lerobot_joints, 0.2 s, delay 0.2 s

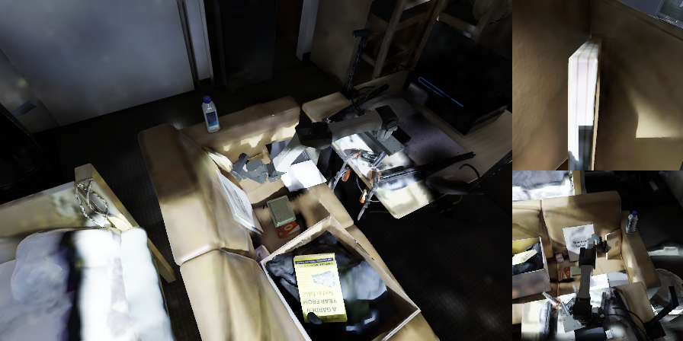R joints -18 190 129 42 46 -7, 546 -310 -213, 40 -89 -22, -82 -46 34, 52. Camera 853 442 877, -29 -51 -81, -87 49 0
{"j1.pos": -17.9, "j2.pos": 190.5, "j3.pos": 129.4, "j4.pos": 42.2, "j5.pos": 46.1, "j6.pos": -6.6, "grip.pos": 70}

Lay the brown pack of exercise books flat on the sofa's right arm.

{"j1.pos": -18.0, "j2.pos": 190.1, "j3.pos": 129.1, "j4.pos": 42.8, "j5.pos": 46.1, "j6.pos": -6.5, "grip.pos": 70}
